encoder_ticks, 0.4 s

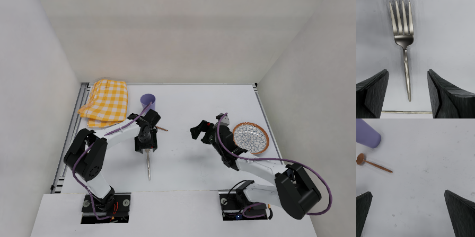R joints 32 65 23 23 11 39, 304 -123 130, 88 34 -34, 11 -83 -54, 96. L joints -34 95 61 -46 -7 -40, 243 138 52, 20 0 -98, 11 -99 2, 53. Camera -192 15 950, 57 -3 -82, -2 -100 2
2417,2790,2312,2306,2175,2488,96,1661,3126,2739,1527,1973,1596,53

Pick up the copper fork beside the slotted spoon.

2417,2790,2312,2306,2175,2488,96,1652,3124,2726,1522,1961,1574,52
